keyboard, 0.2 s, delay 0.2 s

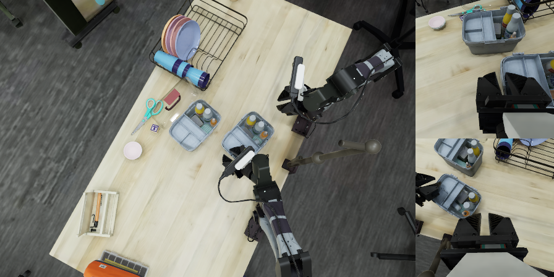R 265 1029 335, -63 77 11, 18 0 98, 20. L 78 1142 156, -58 57 58, 73 5 68, 29. Camera 1244, -1 98 19, 100 1 0

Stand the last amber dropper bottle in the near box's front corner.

R> x1 L> a1 r20 s15 k2 e1 l2
